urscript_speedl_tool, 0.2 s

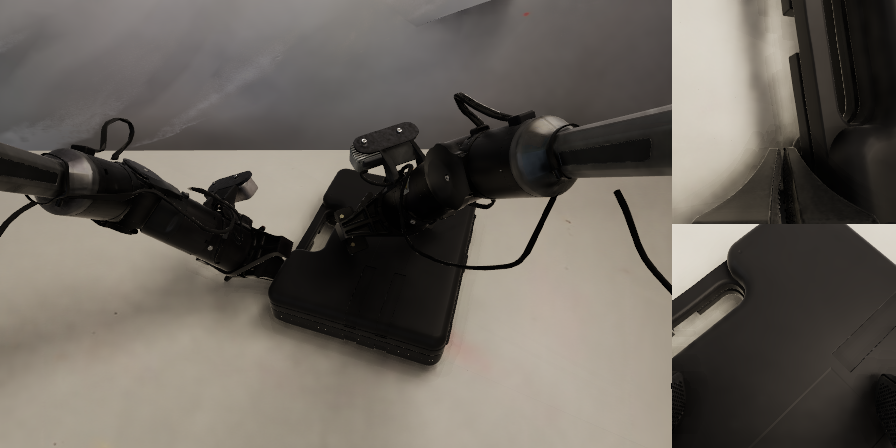R 51 423 459, -27 79 55, 89 0 45, 100. L -83 473 418, 61 77 20, 76 -50 -41, 0. Camera 492, -1 68 73, 100 2 0

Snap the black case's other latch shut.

speedl(in_tool([-0.002, 0.000, 0.001, 0.00, 0.00, 0.00]), a=5) # right
rq_move(0) # right
speedl(in_tool([-0.117, 0.027, 0.006, 0.03, -0.01, -0.03]), a=5) # left
rq_move(255) # left
